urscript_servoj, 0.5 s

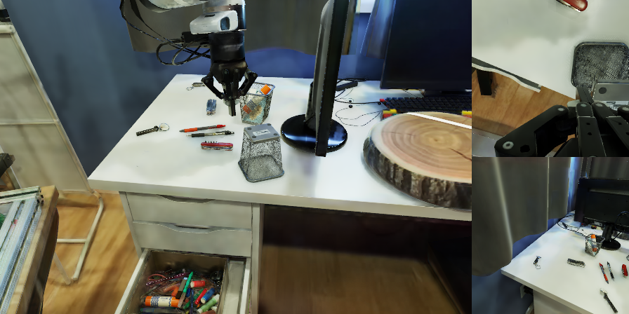R joints 56 31 -22 -111 1 134 123, 495 319 154, 0 -21 -98, 100 6 -1, 0. Camera 332 -324 478, 21 80 -56, 96 -27 -2
servoj([0.9835, 0.5342, -0.3764, -1.9457, 0.0241, 2.3333, 2.1555])
rq_move(255)

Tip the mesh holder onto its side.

servoj([0.9836, 0.5758, -0.3843, -1.8896, -0.0003, 2.3102, 2.1787])
